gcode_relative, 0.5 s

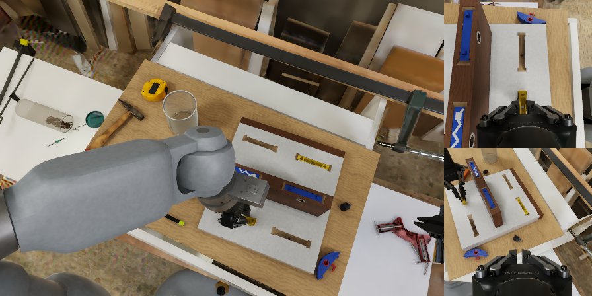R 400 -263 573, 20 49 -85, 93 -38 0, 8. L 302 19 425, 2 -32 -95, -100 -7 1, 12. Camera 167 18 1161, 34 15 -93, 42 -91 0

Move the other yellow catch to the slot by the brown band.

T2 G91 G1 X0.3 Y-3.4 Z12.0 A-19.5 B-0.9 C0.4 S0.0
